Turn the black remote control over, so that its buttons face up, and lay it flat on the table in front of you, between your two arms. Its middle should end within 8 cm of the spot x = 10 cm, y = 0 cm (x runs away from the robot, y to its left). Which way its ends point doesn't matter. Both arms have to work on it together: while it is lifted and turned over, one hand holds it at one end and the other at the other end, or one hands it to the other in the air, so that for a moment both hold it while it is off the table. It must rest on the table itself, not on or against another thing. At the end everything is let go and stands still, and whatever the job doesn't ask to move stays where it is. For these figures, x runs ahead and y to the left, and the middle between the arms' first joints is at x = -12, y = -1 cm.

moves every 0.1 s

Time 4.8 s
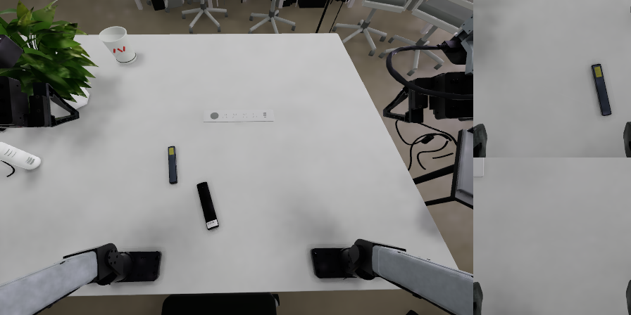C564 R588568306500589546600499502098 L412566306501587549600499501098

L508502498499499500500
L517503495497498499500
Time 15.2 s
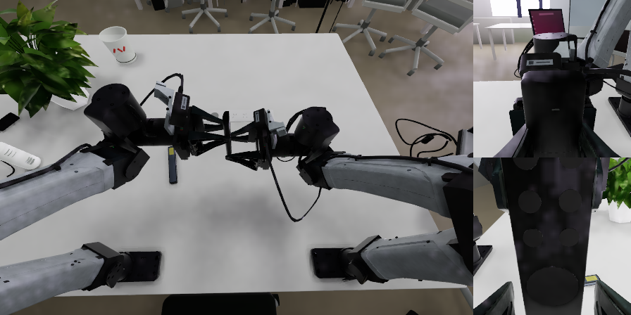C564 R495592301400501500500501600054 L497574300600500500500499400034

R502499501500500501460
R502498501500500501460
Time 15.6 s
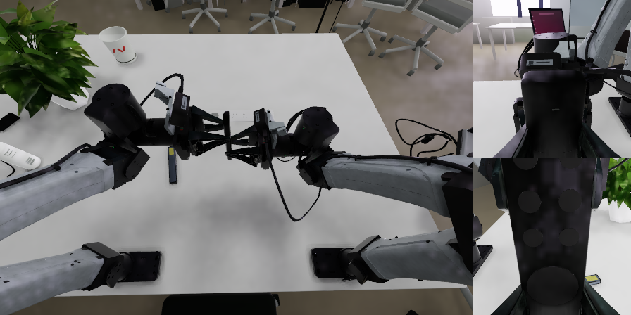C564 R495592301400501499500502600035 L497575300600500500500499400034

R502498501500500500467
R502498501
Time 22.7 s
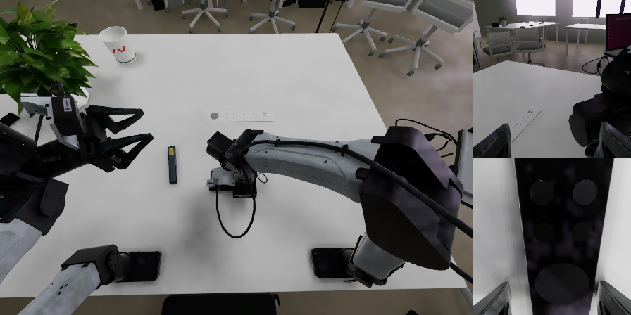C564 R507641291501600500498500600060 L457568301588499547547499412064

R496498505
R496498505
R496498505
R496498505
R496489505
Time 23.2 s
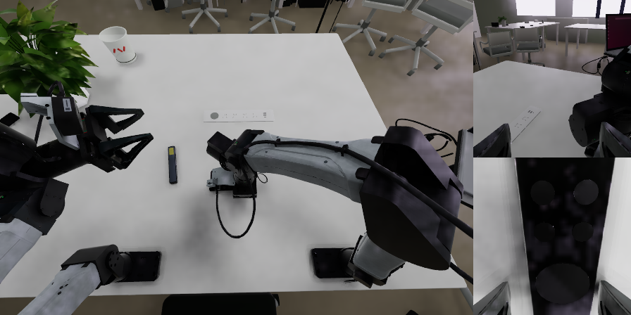C564 R507641291502600499498501600060 L457568301588499547547499412064

R496481505
R499456505502500507500
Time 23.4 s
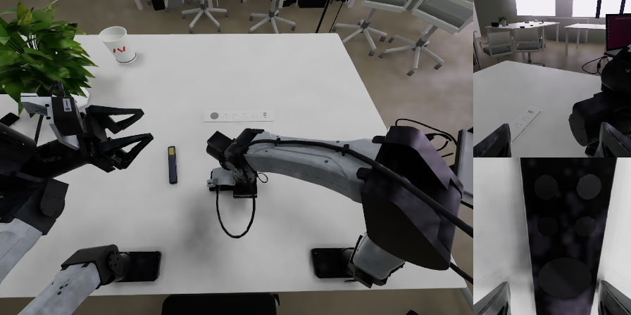C564 R508640290503600499498502600060 L457568301588499547547499412064

R501433506502500513500
R507417506502500520500
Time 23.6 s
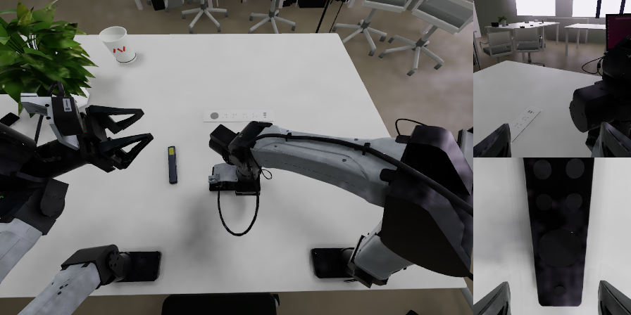C564 R510632291498600499500501600060 L457568301588499547547499412064

R509410505503499524500
R509430501502497521500
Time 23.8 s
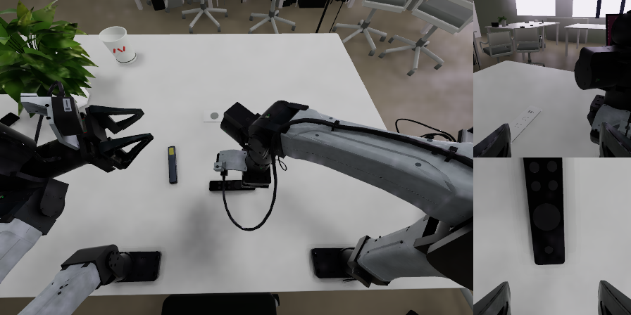C564 R512618293487599502502499600060 L457568301588499547547499412064

R506452497500496515500
R499474496499495510500
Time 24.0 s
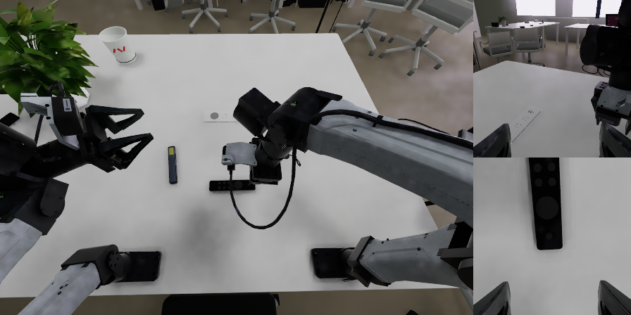C564 R515613292482598501502500600060 L457568301588499547547499412064

R495484497500496507500
R492485499502496507500
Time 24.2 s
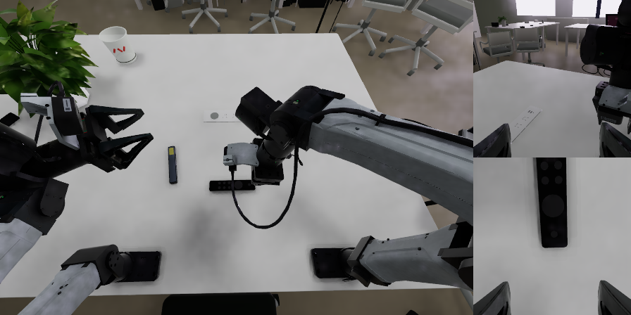C564 R515613292482598499501502600060 L457568301588499547547499412064

R492485501503497506500
R492486502503498506500
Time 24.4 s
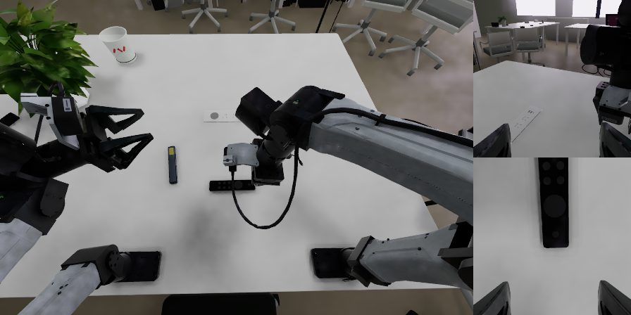C564 R515613291481598498500502600060 L457568301588499547547499412064

R492486502503498506500
R492486503503498506500
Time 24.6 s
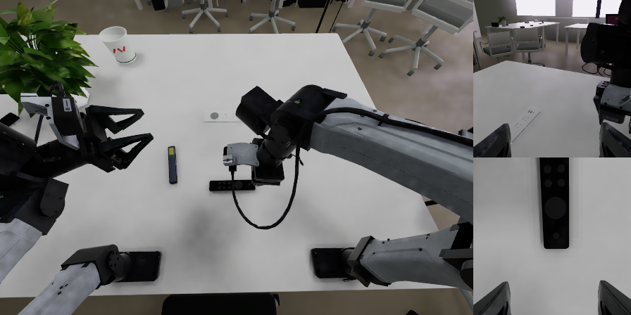C564 R514611291480598499500501600060 L457568301588499547547499412064

R494488503503499505500
R495494503502499503500
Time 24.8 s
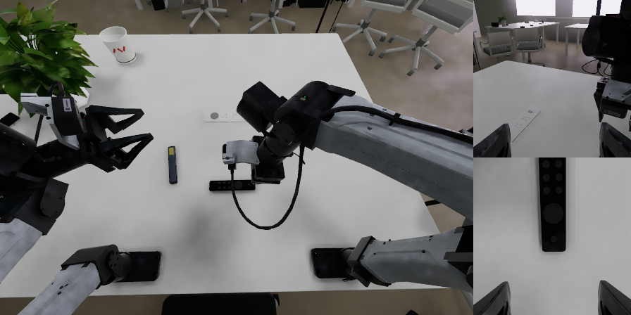C564 R514609292477597500499500600060 L457568301588499547547499412064

R498499502
R498501502
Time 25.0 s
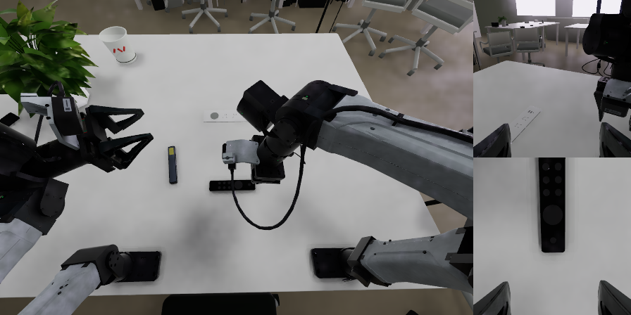C564 R513609292476597500498499600060 L457568301588499547547499412064

R499502502
R499502501
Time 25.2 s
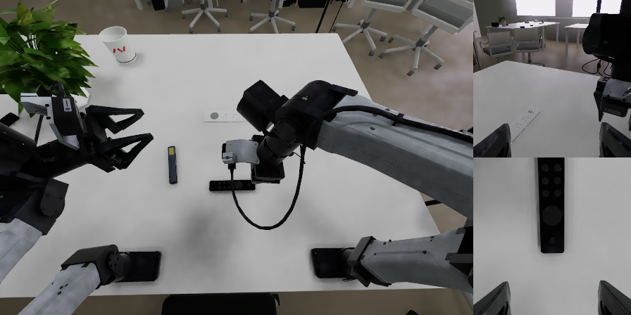C564 R513609292476597501498499600060 L457568301588499547547499412064

hold
hold
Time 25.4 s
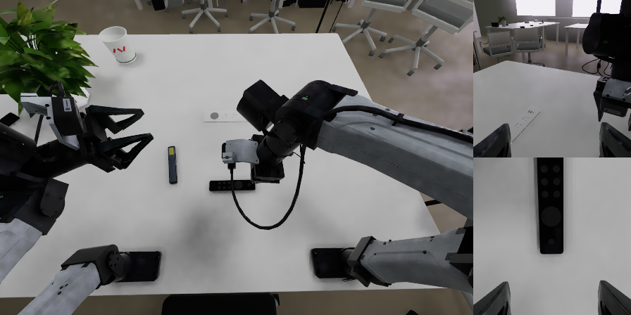C564 R513609292476597501498499600060 L457568301588499547547499412064

hold
hold
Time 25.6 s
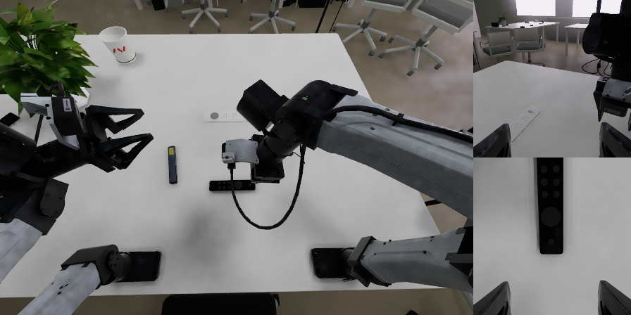C564 R513609292476597501498499600060 L457568301588499547547499412064

hold
hold
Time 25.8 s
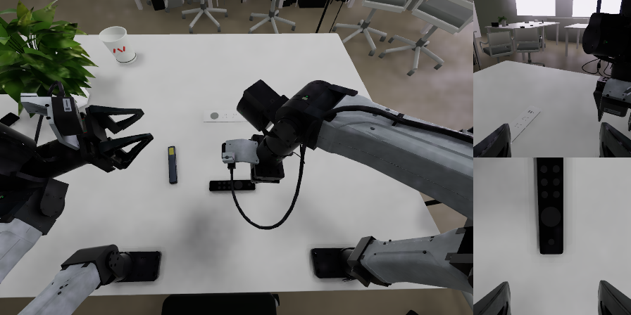C564 R513609292476597501498499600060 L457568301588499547547499412064

hold
hold
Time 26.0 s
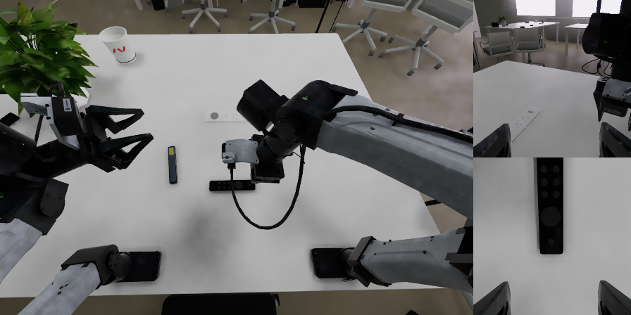C564 R513609292476597501498499600060 L457568301588499547547499412064

hold
hold
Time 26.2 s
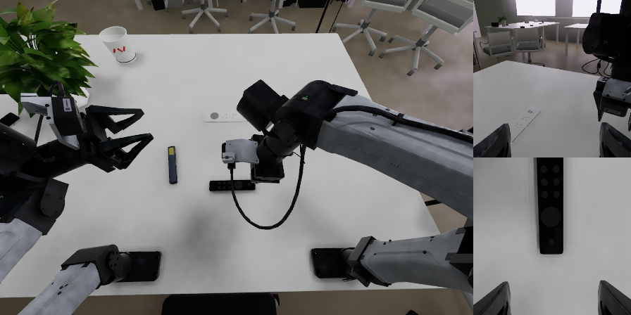C564 R513609292476597501498499600060 L457568301588499547547499412064

hold
hold
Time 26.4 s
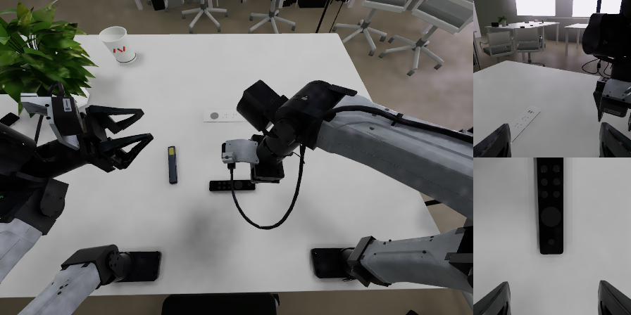C564 R513609292476597501498499600060 L457568301588499547547499412064

done
